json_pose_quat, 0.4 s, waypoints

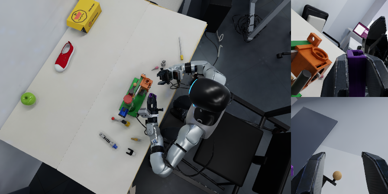R 245 -33 245, 21 70 68, 52 -67 53, 36. L 241 48 206, 50 -86 14, -74 -33 59, 15. Camera 156 274 1159, 11 -21 -97, -88 -47 0
{"right": {"position": [0.245, -0.033, 0.245], "rotation": [0.215, -0.200, -0.345, -0.892], "gripper": 0.036}, "left": {"position": [0.241, 0.048, 0.206], "rotation": [0.561, 0.643, -0.133, 0.503], "gripper": 0.015}}

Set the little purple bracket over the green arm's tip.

{"right": {"position": [0.242, -0.030, 0.245], "rotation": [0.223, -0.197, -0.344, -0.891]}, "left": {"position": [0.252, 0.037, 0.251], "rotation": [0.627, 0.536, -0.028, 0.565], "gripper": 0.000}}
